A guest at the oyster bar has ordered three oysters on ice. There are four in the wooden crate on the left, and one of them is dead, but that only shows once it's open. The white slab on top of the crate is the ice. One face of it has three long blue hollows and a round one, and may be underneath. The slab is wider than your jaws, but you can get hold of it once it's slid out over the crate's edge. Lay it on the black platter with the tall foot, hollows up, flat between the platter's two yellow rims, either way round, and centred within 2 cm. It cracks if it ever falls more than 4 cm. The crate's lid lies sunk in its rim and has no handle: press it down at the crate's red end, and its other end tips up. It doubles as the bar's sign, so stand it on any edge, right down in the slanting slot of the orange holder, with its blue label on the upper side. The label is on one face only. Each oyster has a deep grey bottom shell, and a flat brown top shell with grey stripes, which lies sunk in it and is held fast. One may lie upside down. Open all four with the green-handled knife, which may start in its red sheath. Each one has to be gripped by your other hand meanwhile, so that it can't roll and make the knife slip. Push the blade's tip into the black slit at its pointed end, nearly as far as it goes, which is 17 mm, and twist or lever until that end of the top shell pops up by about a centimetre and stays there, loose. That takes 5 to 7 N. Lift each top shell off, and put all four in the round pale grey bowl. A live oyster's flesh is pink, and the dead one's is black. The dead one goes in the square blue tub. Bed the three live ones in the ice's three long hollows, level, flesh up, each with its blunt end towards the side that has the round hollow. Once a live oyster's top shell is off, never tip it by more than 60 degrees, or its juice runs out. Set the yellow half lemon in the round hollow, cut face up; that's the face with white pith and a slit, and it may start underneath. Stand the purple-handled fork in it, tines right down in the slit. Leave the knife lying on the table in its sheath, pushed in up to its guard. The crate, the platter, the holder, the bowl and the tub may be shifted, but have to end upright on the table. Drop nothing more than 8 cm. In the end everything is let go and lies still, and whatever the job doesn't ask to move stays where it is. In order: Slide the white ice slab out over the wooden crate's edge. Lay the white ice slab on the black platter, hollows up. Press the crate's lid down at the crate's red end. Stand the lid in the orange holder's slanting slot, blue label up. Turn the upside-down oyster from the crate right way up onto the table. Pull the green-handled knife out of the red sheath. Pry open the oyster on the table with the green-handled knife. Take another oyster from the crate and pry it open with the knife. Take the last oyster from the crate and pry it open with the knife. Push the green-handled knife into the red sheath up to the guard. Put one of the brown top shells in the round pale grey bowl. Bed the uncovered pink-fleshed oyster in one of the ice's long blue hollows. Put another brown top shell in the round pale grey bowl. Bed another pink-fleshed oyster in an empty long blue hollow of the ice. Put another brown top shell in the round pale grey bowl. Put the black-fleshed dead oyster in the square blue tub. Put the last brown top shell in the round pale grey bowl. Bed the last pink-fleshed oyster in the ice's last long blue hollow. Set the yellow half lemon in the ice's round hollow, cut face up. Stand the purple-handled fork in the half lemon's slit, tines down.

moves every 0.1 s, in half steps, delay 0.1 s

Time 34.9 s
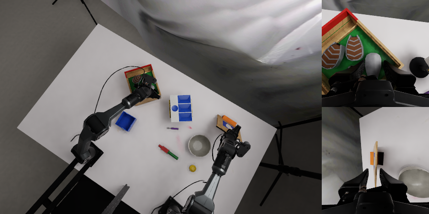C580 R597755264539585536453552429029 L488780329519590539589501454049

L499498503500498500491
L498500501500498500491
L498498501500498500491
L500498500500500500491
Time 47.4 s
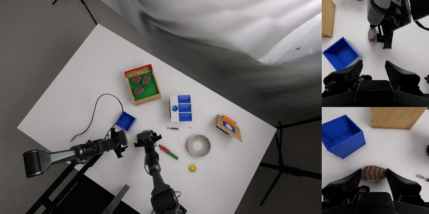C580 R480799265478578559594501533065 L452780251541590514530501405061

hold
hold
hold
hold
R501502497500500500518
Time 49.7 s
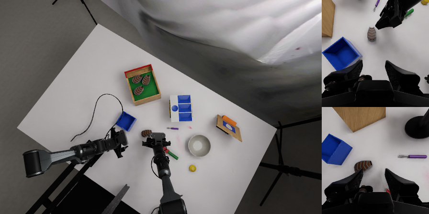C580 R495792260478581554595530494056 L452780251541590514530501405061

R576498440454594579481
R568494435454594579487
R558490430453594577488
R554488427453592577494
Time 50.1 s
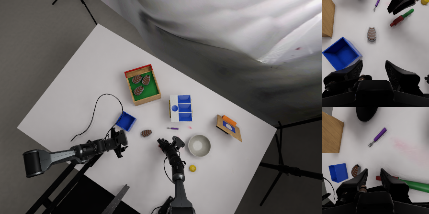C580 R510792252472583548557555439032 L452780251541590514530501405061

R546488425452592576500
R538490423451590577500
R528500427454588575500
R521508431457584573500
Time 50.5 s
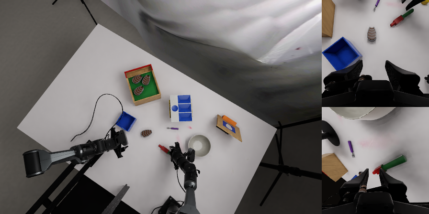C580 R521791241464582545492545411028 L452780251541590514530501405061

R511512449466568560500
R504512465473556552500
R498510480484534535500
R493506488491520524500
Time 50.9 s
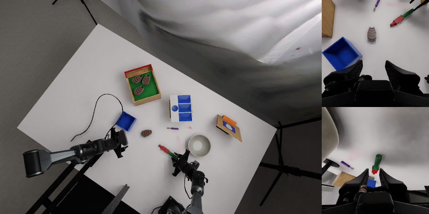C580 R526794232458579545446518418028 L452780251541590514530501405061

R490500495496510516500
R489498497498504513500
R487498498499502510500
R487498498499500510500
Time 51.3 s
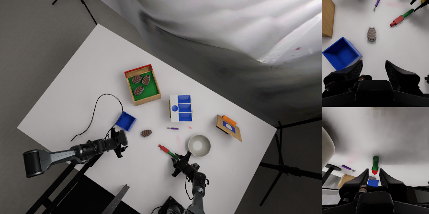C580 R526794232458578546443516419028 L452780251541590514530501405061

R487498498498500508500
R490498499500500507500
R496498500
hold
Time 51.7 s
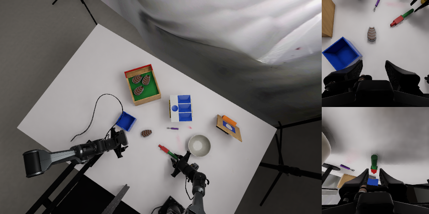C580 R524794232455577545443514419028 L452780251541590514530501405061

hold
hold
hold
R500504500
R499506503
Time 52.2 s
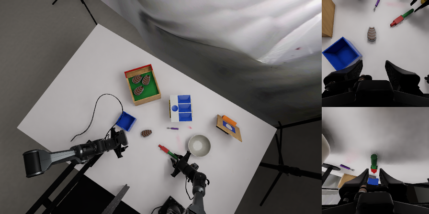C580 R524794232454577545442513420028 L452780251541590514530501405061

R499510503
R500514504
R499522505
R498528508
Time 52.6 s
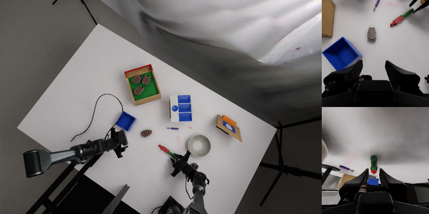C580 R524795232454576545442513420028 L452780251541590514530501405061

R500530507
R499530505
R499522503
R501516502
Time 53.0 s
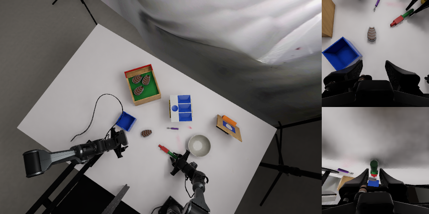C580 R523800233453576546441513420028 L452780251541590514530501405061

R503510501
R502506499
R502504499
R502504499
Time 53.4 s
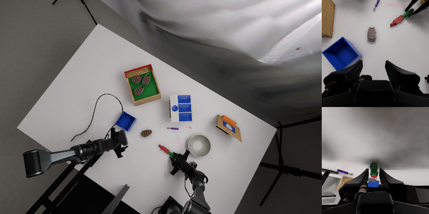C580 R523800233454576546441513420028 L452780251541590514530501405061

R502504499
hold
R501502502499500498472
R502502499499502498472
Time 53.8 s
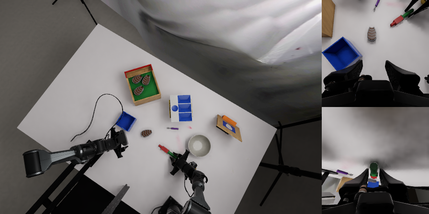C580 R523801233454576546442513420023 L452780251541590514530501405061

R500500500500502500484
R500500500500502500484
R500500500499500498484
hold
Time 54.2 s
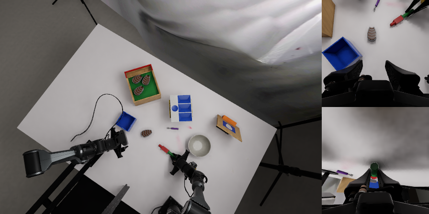C580 R523801233455576546441513420017 L452780251541590514530501405061

hold
hold
hold
R502492499 L513498499501506502500
R502484499 L525498499501512502500
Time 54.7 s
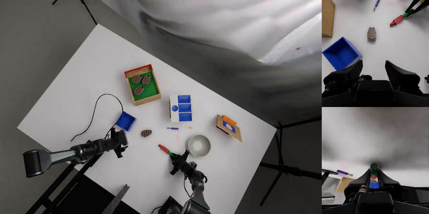C580 R523801233455577546441513420017 L452780251540590514530501405061

R502472499 L561494496503528505494
R498462501 L594490492503542505494
R493468500504500502490 L631496484503560505489
R490476499507500503490 L651502479502572503492
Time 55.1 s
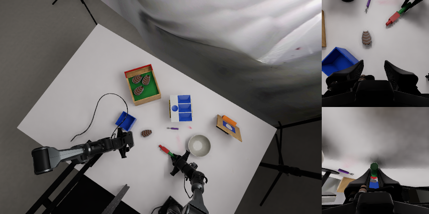C580 R524798232457578545441513420017 L462781250538592508514503401054

R486496497508498505490 L659518469501578502491
R482512494508498505490 L659528462499580498494
R486518499508498505490 L647538458498576497500
R491520501505500504490 L635542456498572492500
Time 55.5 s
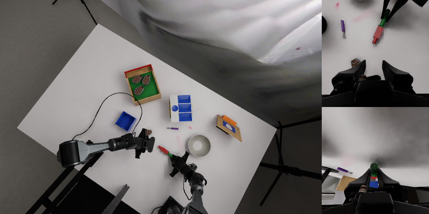C580 R523798231456577546442515420017 L487785246535593491472502404043

R495514503 L604536463498556492500
R495508503 L578528471498544492500
R495502503 L545512482497526495500
R495500503 L526500489497514495500
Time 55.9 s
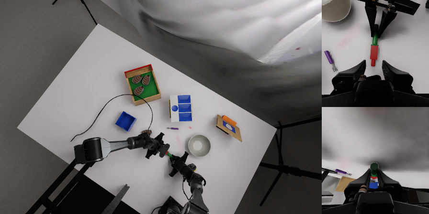C580 R522801231457577547442516420017 L503793241533592479444501417043

R496500500 L513492494498506497500
R496500500 L511490498
R496500500 L509490499
R496500500 L509490499
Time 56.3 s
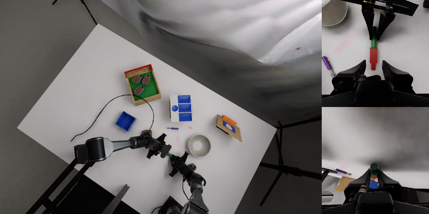C580 R522801231456576548442516421017 L504794240533592477441501419043

R496500500 L506492499
R496500500 L504494500
L502496499
hold
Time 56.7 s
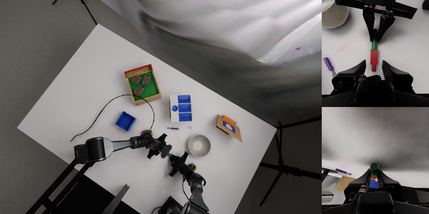C580 R522801231456576548441516421017 L505793240533591477441501419043

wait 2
L502500499
L502504499
L502508499
L503514498
L503524498
L503532498
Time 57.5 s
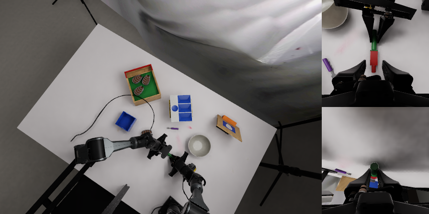C580 R522801231455576548441515421017 L505794240533591476441500420043

L504534500
L504534500
L503528501
L501522502
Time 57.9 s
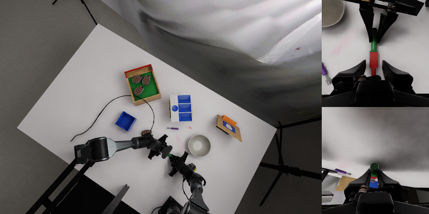C580 R522801231455576548441515421017 L506798239533591476440500420043

L498516501
L497512502
L498510504
L498510504
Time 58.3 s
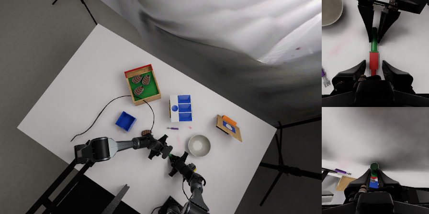C580 R522801231455576548441515421017 L506799239534591476440501420043

L495510503
L495508503
L496506500501500502460
L498504501501500502460
L498502501500500500471
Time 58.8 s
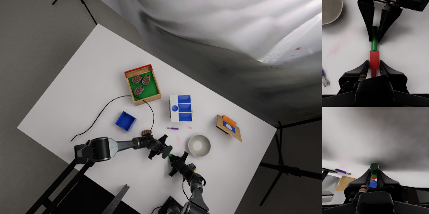C580 R522801231455576548441515421017 L506800239534591476441501419026

L498502501500502500477
L498502501500502500477
L498502501500500500477
hold
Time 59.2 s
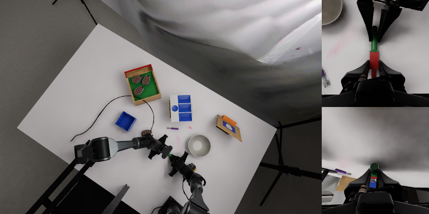C580 R522801231455576548441515421017 L506800239534591476440501420023

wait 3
R503500498
R505500497
R514502489
R522502482
R538502470
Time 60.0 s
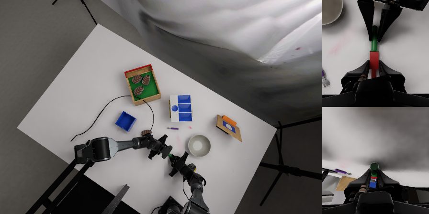C580 R522801231455575548441515421017 L506800239534591476441501420023

R550502463
R553502461 L496502500
R552502462
R539494472
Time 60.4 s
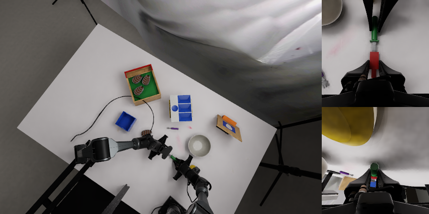C580 R529801226454575548441515421017 L506800239534591476441502420023

R526486482
R516478492
R512468500
R508468505
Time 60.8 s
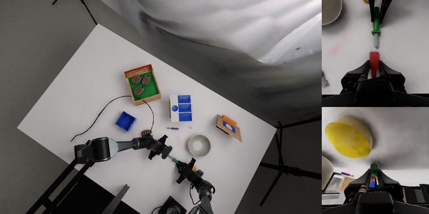C580 R532799222455576546442514420017 L506800239534591476441501420023

R505472509
R505480509
R506484510
R506486510
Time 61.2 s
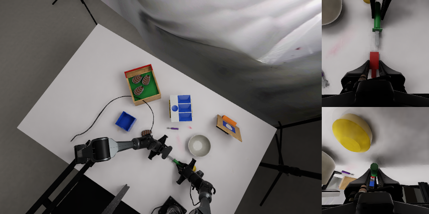C580 R532798221454576546442514420017 L506800239534591476441501420023

R506486510
R506486510
R507490508
R505494504
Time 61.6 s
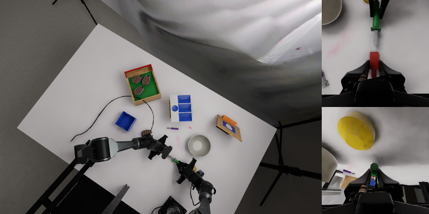C580 R533796222455576547442515420017 L506800239534591476441501420023

R503496501
R500498500
hold
hold
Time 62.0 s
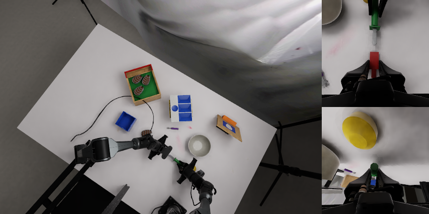C580 R533796223455575548442516420017 L506800239534591476441501420023

hold
L500498500500500500517
L500498500500500500517
L500498500500500500514
L504498500
L504498500
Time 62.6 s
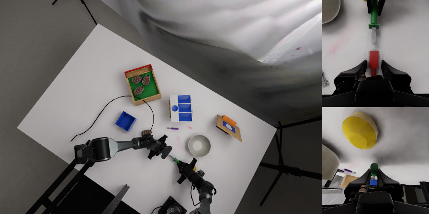C580 R533796223455575548442516420017 L506800239533591476440501420039

L504498500
L504498500
L503490501
L500482500
L498470501
L498458504
L489456513501492497500
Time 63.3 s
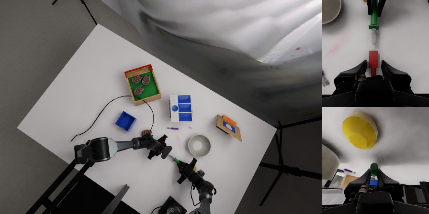C580 R533796223455575548442516420017 L505799239533591476440500420039

L483458522501484497500
L461470540501458497508
L441484557501438497508
L423492577501416495510
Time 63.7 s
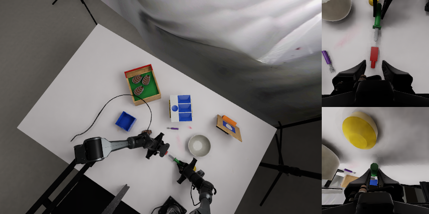C580 R533796223455575548442516420017 L501794242535591480452499413044

L417494590502402492507
L419492591501404490506
L427490584501410490500
L444488566502430492500
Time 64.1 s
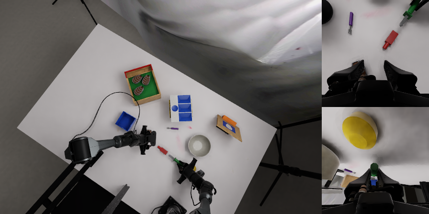C580 R533796223455575548442516420017 L486794254541591500502500400054

L458488551502446492500
L479488534503466493500
L490490522503480493500
L500490512503492493500
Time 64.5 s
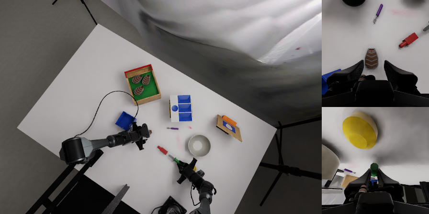C580 R533796223455575548442516420017 L479794262539591513532500405055

L502490508503498493500
L505490504504500495500
L505490504504500495500
L507490503
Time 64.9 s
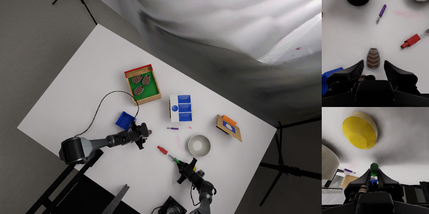C580 R533796223455575548442516420017 L478794262539591514533500406055

L507490503504500495500
L505492501
L503496501
hold
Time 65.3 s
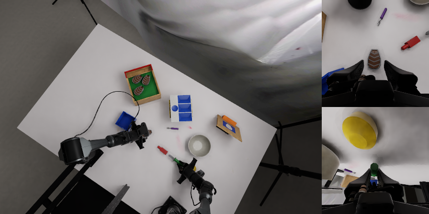C580 R533796223455575548442516420017 L479793263541590516534501406055

hold
hold
L502502499500502500500
L502504499
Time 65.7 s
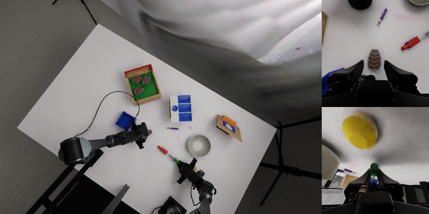C580 R533796223455575548442516420017 L479792263541590516534501406055

L503510498500504500500
L504514500
L503524501498504501500
L503534501
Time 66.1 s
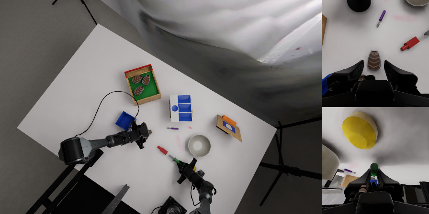C580 R533796223455575548442516420017 L480793263543589516532502405055

L501538502
L502538503
L499530503
L499522503
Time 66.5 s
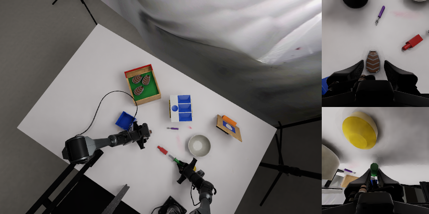C580 R533796223455575548442516420017 L481797263543589515531501405055

L497516502
L497512502
L495512503
L495512503
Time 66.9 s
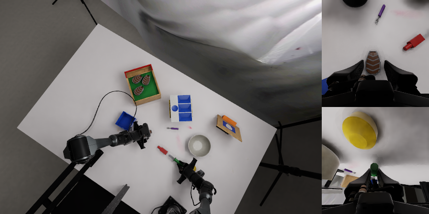C580 R533796223455575548442516420017 L481798263543589515531501405055

L494512501
L496510500
L497506502499498503460
L499502503500500500460
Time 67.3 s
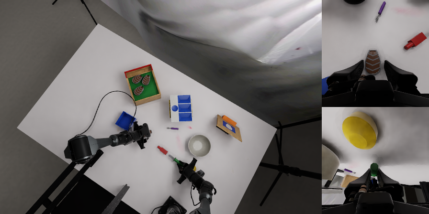C580 R533796223455575548442516420017 L481799263542590515531501405048

L499500503500500500460
L498500501500500500460
L500500500500500500460
hold
